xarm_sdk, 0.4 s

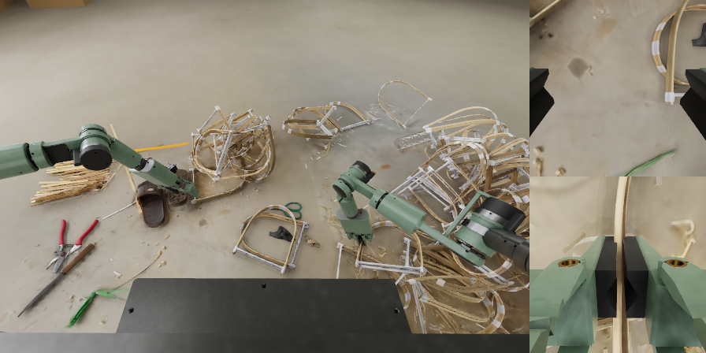R 545 -367 33, -3 -44 -90, -34 -84 42, 4. L 619 258 228, 19 -41 -89, -38 -87 32, 74. Base. Camera 106 -1 899, 66 0 -75, 0 -100 0
right.set_servo_cartesian([545.5, -367.1, 32.6, 154.9, -7.0, -18.8])
right.set_gripper_position(44)
left.set_servo_cartesian([619.5, 257.9, 227.7, 160.5, -18.7, -17.2])
left.set_gripper_position(831)
base.move(0.0, 0.0, 0.0)

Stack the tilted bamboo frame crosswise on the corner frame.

right.set_servo_cartesian([552.3, -358.4, 73.0, 155.7, -6.5, -16.5])
right.set_gripper_position(0)
left.set_servo_cartesian([619.5, 258.0, 227.7, 160.4, -18.7, -17.2])
left.set_gripper_position(843)
